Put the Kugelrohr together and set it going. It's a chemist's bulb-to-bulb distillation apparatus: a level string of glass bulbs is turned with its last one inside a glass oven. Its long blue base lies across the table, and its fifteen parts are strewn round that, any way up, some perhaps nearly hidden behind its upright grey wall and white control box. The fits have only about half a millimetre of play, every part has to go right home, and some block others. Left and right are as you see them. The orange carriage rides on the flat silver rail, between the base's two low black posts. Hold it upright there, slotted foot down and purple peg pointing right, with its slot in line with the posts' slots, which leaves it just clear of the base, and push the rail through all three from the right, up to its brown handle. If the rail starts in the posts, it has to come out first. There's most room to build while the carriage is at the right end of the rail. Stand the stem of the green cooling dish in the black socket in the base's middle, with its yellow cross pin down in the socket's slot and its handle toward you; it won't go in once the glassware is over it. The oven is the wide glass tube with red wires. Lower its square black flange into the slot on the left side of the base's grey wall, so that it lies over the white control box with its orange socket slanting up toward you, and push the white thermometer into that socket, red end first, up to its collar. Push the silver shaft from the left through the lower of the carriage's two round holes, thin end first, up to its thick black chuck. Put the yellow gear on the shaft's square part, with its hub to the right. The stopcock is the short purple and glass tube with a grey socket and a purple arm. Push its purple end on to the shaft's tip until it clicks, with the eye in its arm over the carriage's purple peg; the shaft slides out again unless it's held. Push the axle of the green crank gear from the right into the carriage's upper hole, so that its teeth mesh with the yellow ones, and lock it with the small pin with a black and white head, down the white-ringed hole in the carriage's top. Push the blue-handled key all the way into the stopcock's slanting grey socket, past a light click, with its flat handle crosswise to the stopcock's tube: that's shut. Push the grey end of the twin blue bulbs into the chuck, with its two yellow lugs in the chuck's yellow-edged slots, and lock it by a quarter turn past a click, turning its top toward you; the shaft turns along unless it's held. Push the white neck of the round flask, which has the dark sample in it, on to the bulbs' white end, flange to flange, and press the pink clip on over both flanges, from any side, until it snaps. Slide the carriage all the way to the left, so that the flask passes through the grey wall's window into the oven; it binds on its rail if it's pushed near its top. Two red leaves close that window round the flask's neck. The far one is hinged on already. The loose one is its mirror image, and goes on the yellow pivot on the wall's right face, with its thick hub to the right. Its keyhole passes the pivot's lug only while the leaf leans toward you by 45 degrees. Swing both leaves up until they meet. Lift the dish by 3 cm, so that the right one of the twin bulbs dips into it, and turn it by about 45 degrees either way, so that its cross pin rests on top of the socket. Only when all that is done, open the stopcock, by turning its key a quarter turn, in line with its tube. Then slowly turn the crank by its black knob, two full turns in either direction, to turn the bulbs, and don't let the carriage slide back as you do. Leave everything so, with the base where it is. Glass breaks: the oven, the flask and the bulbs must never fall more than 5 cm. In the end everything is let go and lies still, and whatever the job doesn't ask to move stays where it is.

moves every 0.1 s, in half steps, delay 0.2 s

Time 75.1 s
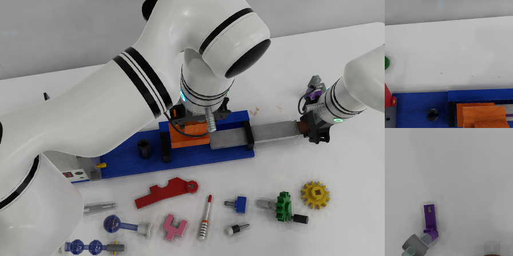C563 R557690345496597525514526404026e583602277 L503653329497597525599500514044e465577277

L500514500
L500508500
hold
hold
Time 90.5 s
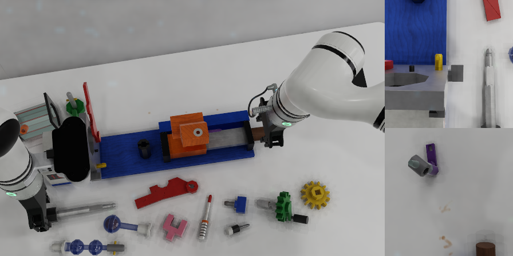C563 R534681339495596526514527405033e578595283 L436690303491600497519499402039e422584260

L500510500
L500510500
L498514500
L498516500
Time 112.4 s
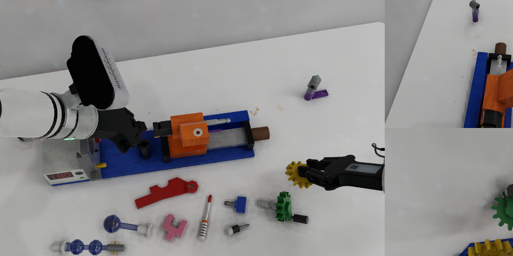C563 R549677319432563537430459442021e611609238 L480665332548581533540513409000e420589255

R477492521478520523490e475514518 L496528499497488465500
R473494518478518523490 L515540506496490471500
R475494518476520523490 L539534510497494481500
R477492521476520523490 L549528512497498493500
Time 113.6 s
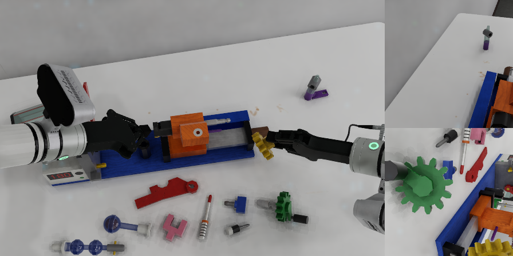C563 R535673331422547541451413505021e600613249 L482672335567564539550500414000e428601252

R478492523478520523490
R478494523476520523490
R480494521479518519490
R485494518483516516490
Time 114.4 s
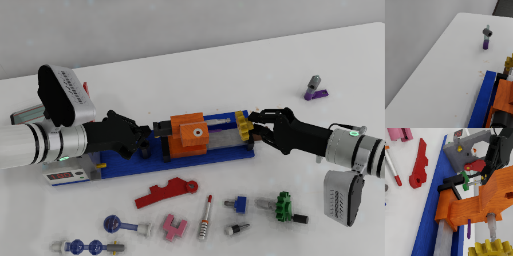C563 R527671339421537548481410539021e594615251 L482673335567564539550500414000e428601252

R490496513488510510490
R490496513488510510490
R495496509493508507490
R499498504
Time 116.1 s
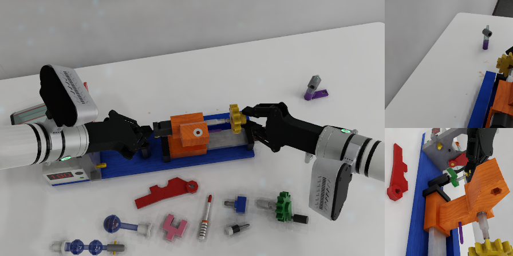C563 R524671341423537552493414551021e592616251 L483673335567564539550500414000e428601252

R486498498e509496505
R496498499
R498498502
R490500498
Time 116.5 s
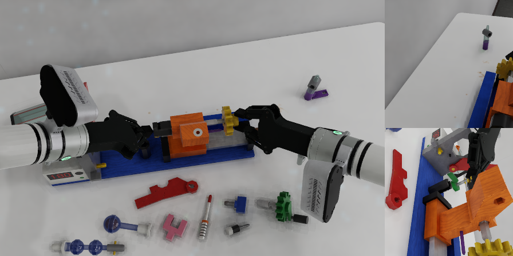C563 R521671340422537552494414551021e592616251 L483673335567564539550500414000e428601252

R488500498
R486500498
R486498498
R486498498
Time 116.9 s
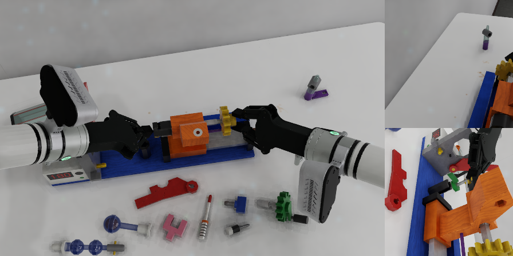C563 R520671340423537552493414551021e592616250 L483673335567564539550500414000e428601252

R486500498e503496507
R486500498e505496509
R490498500
R490498500
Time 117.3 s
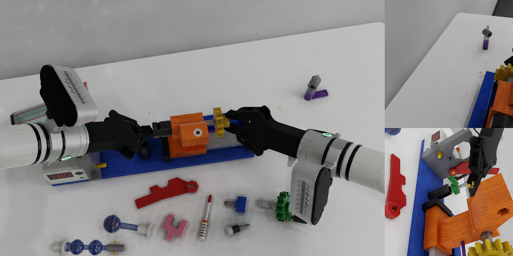C563 R517671340423537552494414551022e592616250 L483673335567564539550500414000e428601252

R486498500
R486500498
R484500498 L502498500
R484498498 L504498501
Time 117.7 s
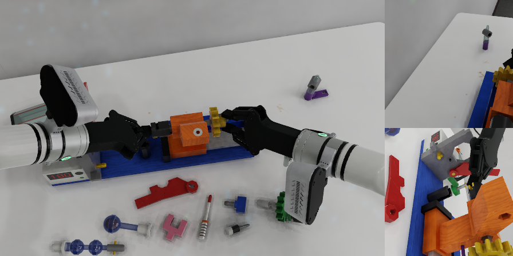C563 R515671340423537552494414551022e592616251 L483673335567564539550500414000e428601252

R486498498 L502498500500500498500
R486498498500498502490
R485498496e502496510
R488498496e507494509 L502496500
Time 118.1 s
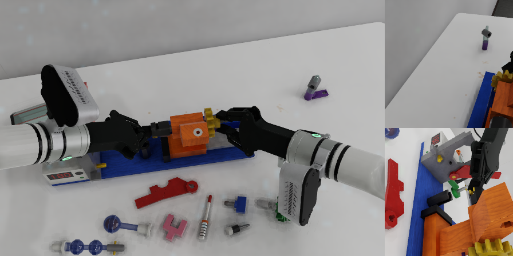C563 R513671339423537552494414551022e591617250 L484673335567564538550500414000e428601252

R494498497
R494498497
R494498497
R494498497
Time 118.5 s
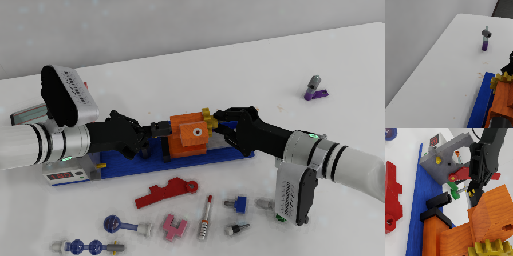C563 R511671339423536552495414552021e592616252 L484673335567563539550499414000e428601252

R494498497
R494498497
R494498497
R494498497
R498500500 L496500499496500499500
R502500502500500500490 L492500499494500501500
R500500502500500500514 L490500500492498501500
R500500500500500500513 L486502500491498503500
R500500500500500500511 L488504500
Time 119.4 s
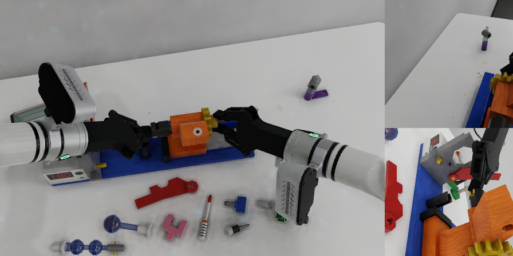C563 R511671339422536552494414551022e591616252 L483672335568564537551496414000e429600253

L494502501
L496504499
L496504501
L494506501
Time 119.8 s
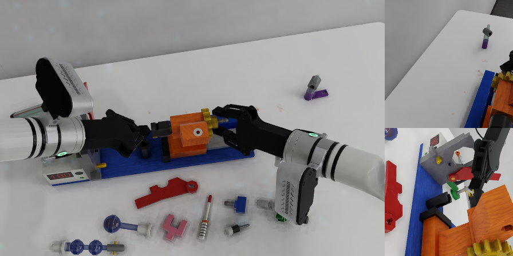C563 R511671339422536552494414551034e591616252 L482672335567565535551493414000e428599254

L494506501
L498504500
L498502500
hold
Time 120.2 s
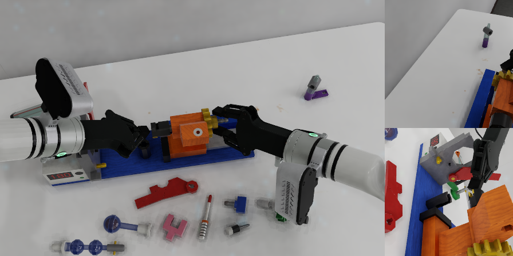C563 R511671339422536552494414551034e592616252 L482672335567566535551494414000e428599254

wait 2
R525488486
R549478471
R550484479
R543494497501502480500
R541494508501502466500
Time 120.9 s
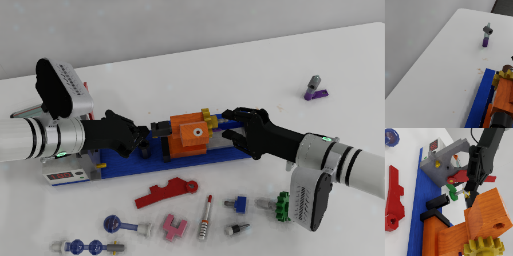C563 R516668336422536552495414551034e598614249 L482672335567566535551494414000e428599254

R549490526508502459500
R547492534510498461500
R530484529513498472500
R531480533511500469500e467340649
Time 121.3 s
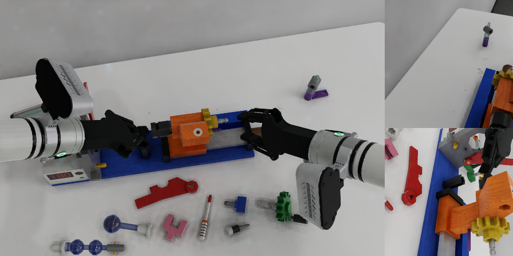C563 R524669336433553552479419555034e610601258 L482672335567566535551494414000e428599254

R538480542508504465500
R537476548508506463500
R529484533504504462500
R529484533504502464500
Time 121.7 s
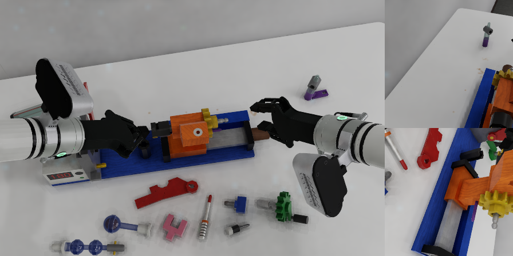C563 R531668341447565554459424551034e605572284 L482672335567566535551494414000e428599254

R527486533504502464500
R528490529504502462500
R523492524504502462500e321434504
R521492523504500462500
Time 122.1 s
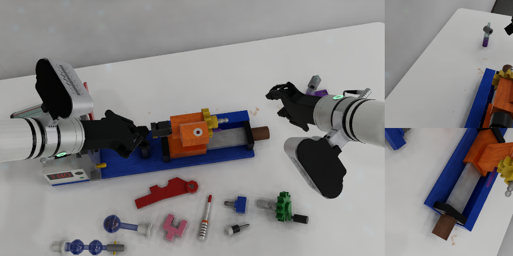C563 R539667347469576557440438551034e584556293 L482672335567566535551494414000e428599254

R512486528506494460500
R513492522502494460500
R520498517500496460500
R521498520502496460500
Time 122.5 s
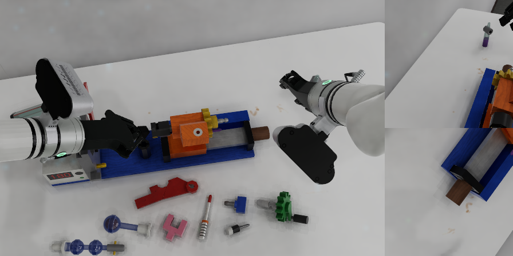C563 R546666352492581559428455553034e548549289 L482672335567566535551494414000e428599254

R523500520502498460500
R522500518502498464500
R518500513501500470500
R517500511500500476500
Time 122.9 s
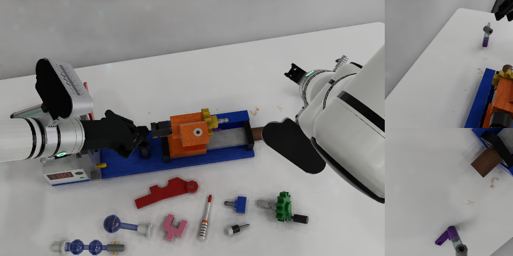C563 R552665356513579559419474552034e530556278 L482672335567566535551494414000e428599254

R507500507500500486500
R507500505500500490500
R511500506500500488500
R513500508500500486500
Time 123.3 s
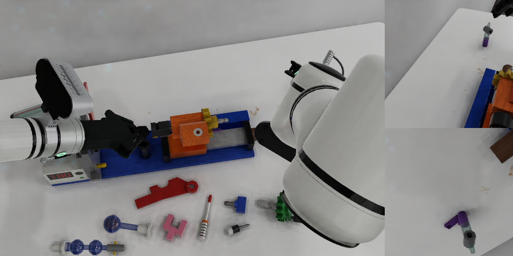C563 R555665359527576560416489552034e526563273 L482672335567566535551494414000e428599254

R511502506500502486500e509512507
R511500508500502486500e512508512
R511496510500498488500
R505498505
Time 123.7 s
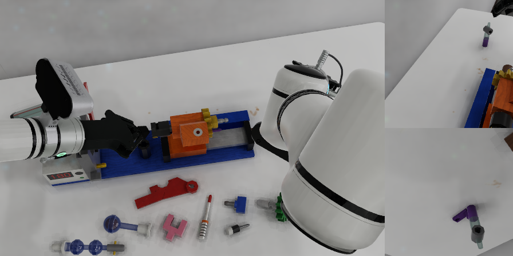C563 R558665360535572559415497553034e526566273 L482672335567566535551494414000e428599254

hold
hold
hold
hold
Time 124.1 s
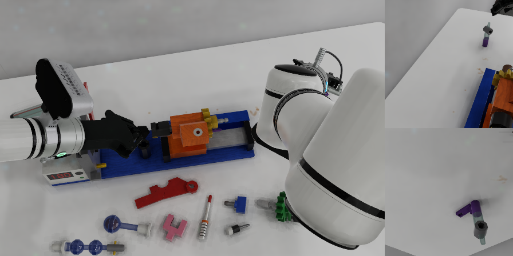C563 R559665361537571560415500553034e527568274 L482672335567566535551494414000e428599254

R501528504502498498500
R503554507
R503566496
R502542498
R505530507e527520518
R508524513e533518521
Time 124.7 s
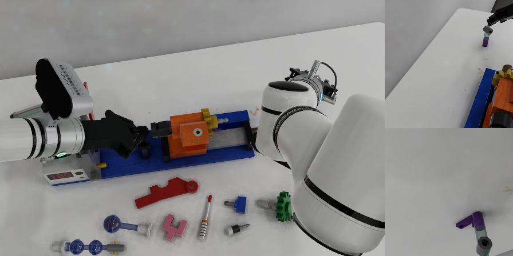C563 R559673362537570561415500553034e530576274 L482672335567566535551494414000e428599254

R512518516
R510516514
R509514509
R509510507
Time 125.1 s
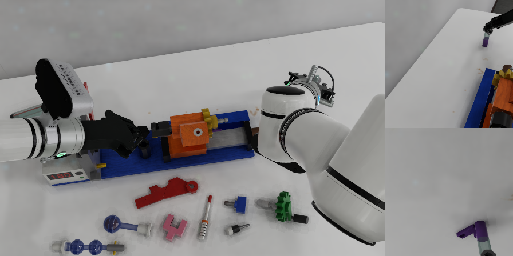C563 R560679364537570561415500552034e536581278 L482672335567566535551494414000e428599254

R507508509
R506508511
R508508511
R507504507e517502509
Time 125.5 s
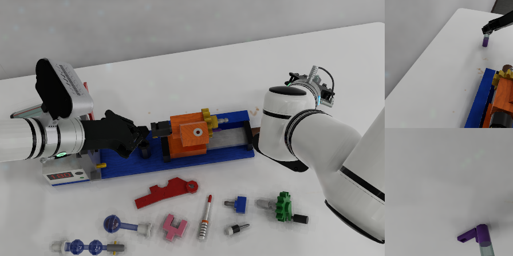C563 R561681365537570561415500552034e540585279 L482672335567566535551494414000e428599254

R506500503502500500466e507494507
R503496505502500500467
R504496503500498500480
R502498502500500500482
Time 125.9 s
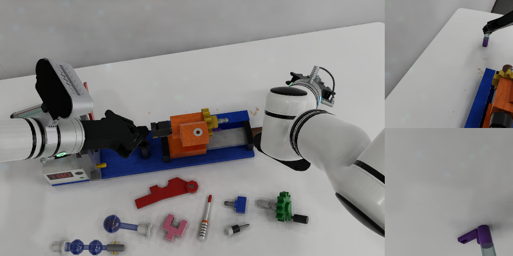C563 R562682366537570561415499552020e543586280 L482672335567566535551494414000e428599254

R500498502500500500482
R500500500500500500482
hold
hold
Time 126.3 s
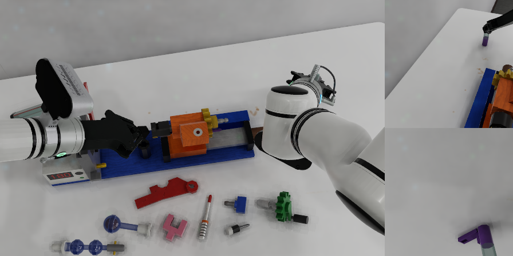C563 R562682367537570561415500552019e543586280 L482672335567566535551494414000e428599254

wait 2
R500464500
R500428500500500502490
R488426498499500518490
R478446488495502532490
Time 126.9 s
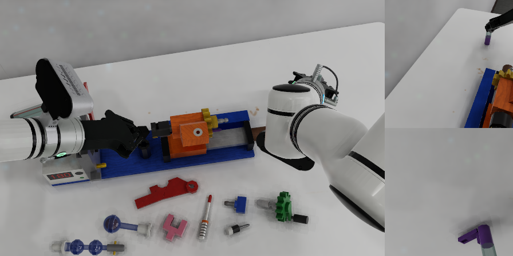C563 R563678365537571560415500552019e540580281 L482672335566566535551494414000e428599254

R476468482492502537490e507412519
R474476486494502538490
R476482482494504538490
R475482482494504538490
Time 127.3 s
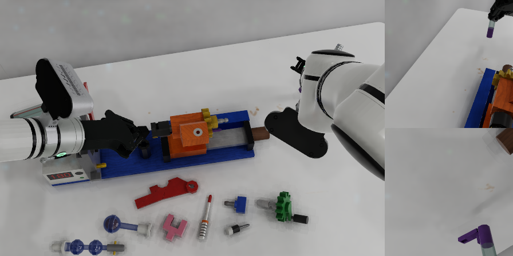C563 R558669363521580557417484553019e537561283 L482672335566566535551494414000e428599254

R478480482494502538490
R480482483494502538490
R482486483492504537490
R480488483492504539490e576478522
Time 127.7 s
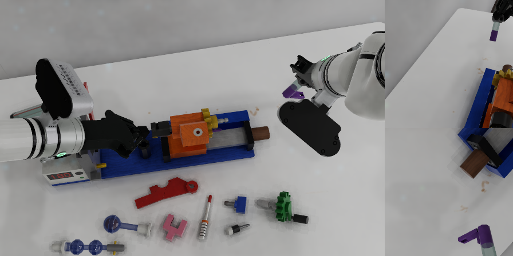C563 R552667359501585553423467555019e544551288 L482672335566566535551494414000e428599254

R484490483494504538490e574492518
R481498477492500535490
R481502481492504537490
R486504484494504536490
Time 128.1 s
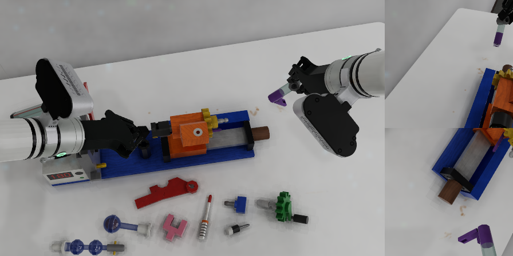C563 R546664354475584548438448559018e562546293 L482672335566566535551494414000e428599254

R482508483494502538490
R481510481492502537490
R483512481492502535490
R479512480494502538490
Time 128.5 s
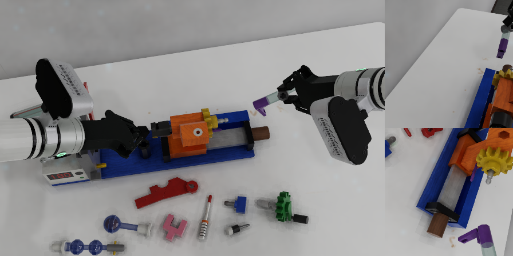C563 R541665349453577544455437563018e578552295 L482672335566566535551494414000e428599254

R479514479494502536490e546566489
R483514479494500527490
R488510486495500521490
R491506491498500512490
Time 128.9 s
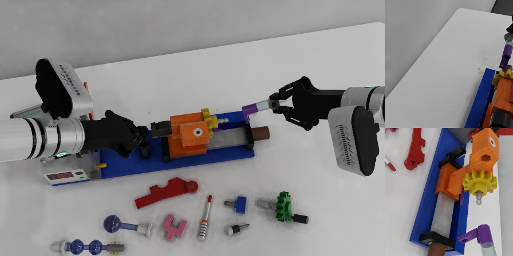C563 R537667346436564542473430567018e587563293 L482672335566566535551494414000e428599254

R491506491498500512490
R489506492498502516490
R490510488496500515490
R488508488496500515490
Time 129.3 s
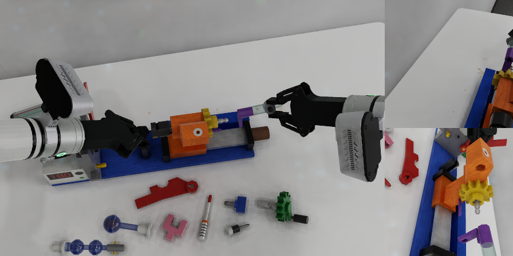C563 R535668344429558541482429568018e590570292 L482672335566566535551494414000e428599254

R489506490498500514490
R493506493499500508490
R496502497
hold
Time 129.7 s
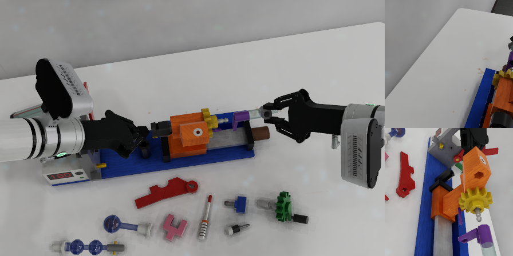C563 R534669342424552540489429570018e591577290 L482672335566566535551494414000e428599254

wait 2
R494502497 L502500500
R490502496500502500490 L504500501
R488504496 L506500501
R490504496500504500490 L506500501
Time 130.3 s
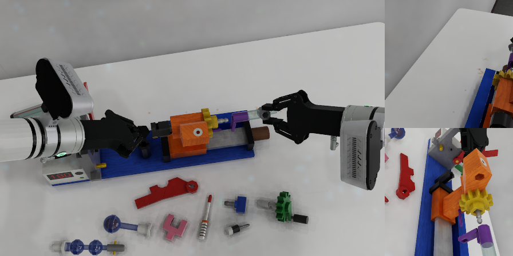C563 R533669342424551540489429570018e591578289 L482672335566566535551494414000e428599254

R494504499 L508500501
R498504498 L508500499
L508498499
L504500501
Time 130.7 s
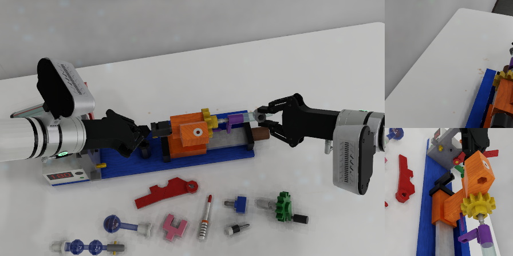C563 R531670341424550541491429570018e591578290 L482672335566566535552494415000e429599254

R494502499
R488500498
R484500498 L504498499
R484500498
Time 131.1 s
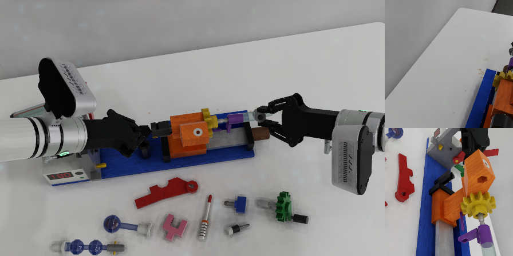C563 R531670341424551542491429570018e590578290 L482672335566566535552494415000e429599254

R485500496
R483498495
R483498495500498502490
R485496496
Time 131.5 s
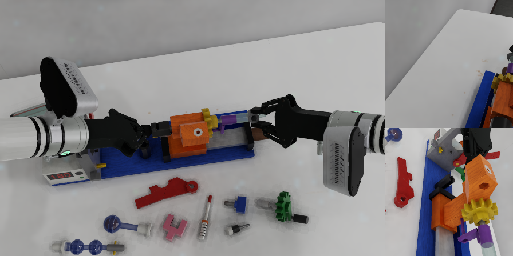C563 R528670341425551542491429570018e589577290 L483672335567566535551494414000e429599254

R485496494 L504498501
R483494493500496502490 L508496499500500498500
R479494493 L506496499
R475494492 L506498499
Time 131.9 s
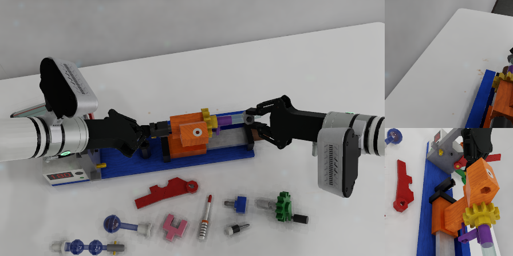C563 R526670340424551541491429570018e589577290 L483672335566566536552494415000e429599254

R477494492e502504498 L506498499
R477494490e502504498 L504496501
R500500500500500500490 L500500500
hold
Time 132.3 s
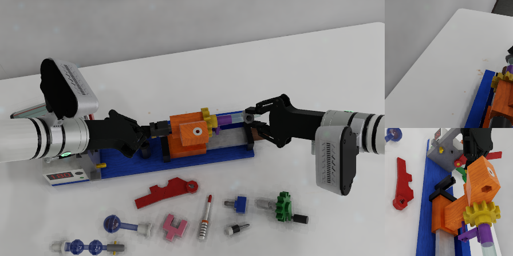C563 R526671341425552542490429570018e589577290 L483672335566566536552494415000e429599254

hold
R496498497
R496498497
R491496495500498502490
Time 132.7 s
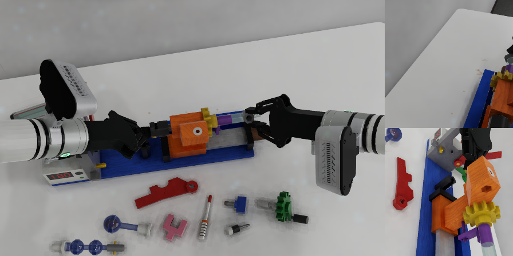C563 R526671341425552542490429570018e589577290 L483673335567566535551494414000e429599254

R487494492501496504490
R481492491501496504490 L502498500
R478492488499496506490 L506496499
R478492488499496506490 L504496499
R474490488501494506490 L504496499
R468488485501494506490 L504498499
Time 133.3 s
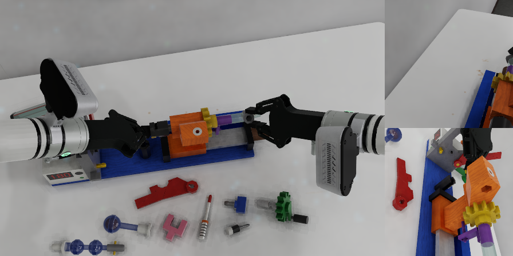C563 R526671341425551542490429570018e589577290 L483672335566566536552494415000e429599254

R468488485499494506490 L504498499
R470490485499494506490 L504498499
R470490485501494506490 L504496499
R470488485501494506490 L504498499
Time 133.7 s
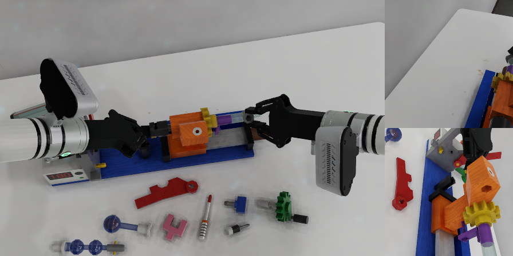C563 R526671341425551542490429570018e589577290 L483672335566566536552494415000e429599254

R470488485499494506490 L504498499
R470490485499494506490 L504498499
R470488485499494506490 L504498499
R470488485499494506490 L504498499
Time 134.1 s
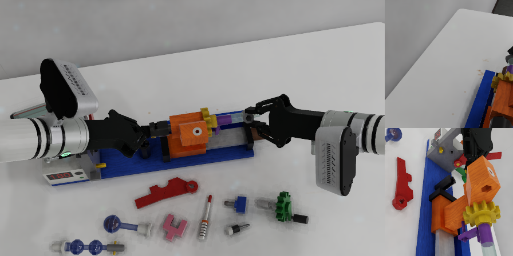C563 R526671341425551542490429569018e589577290 L483672335566566536552494415000e429599254

R470488483501494506490 L504498499
R466488483501494508490 L502496498
R462486482499494508490 L502494500
R464486482499494508490 L504496501
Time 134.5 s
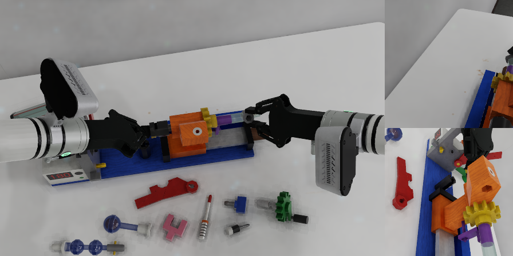C563 R526671341425551542490429569018e589577290 L483672335566566536552494415000e429599254

R464486482499492508490 L504496501
R464486482499492508490 L504496501
R464486482501492508490 L504496501
R465486480501494508490 L504496501
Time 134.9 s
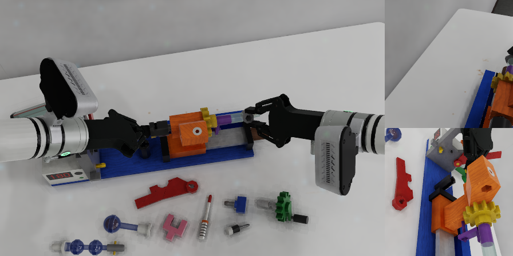C563 R526671341425551542490429570018e589577290 L483672335566566536552494415000e429599254

R465486480501494508490 L504496501
R464486482499494508490 L504496501
R464486482499494508490 L504496501
R464486482499492508490 L504496501
